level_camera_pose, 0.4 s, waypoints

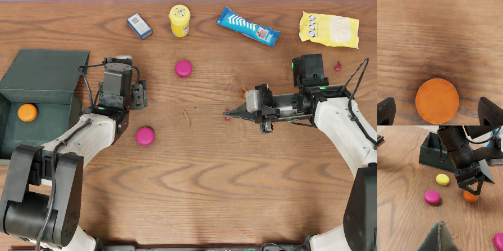R 93 720 278, -96 29 0, -7 -23 97, 0. L -157 841 400, -1 73 68, 100 -1 3, 68. Camera 906, 1 94 33, 100 -1 0
R523680319404529500493477597000 L461710350499573568600499503068

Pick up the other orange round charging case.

L460718350496573568600500506068
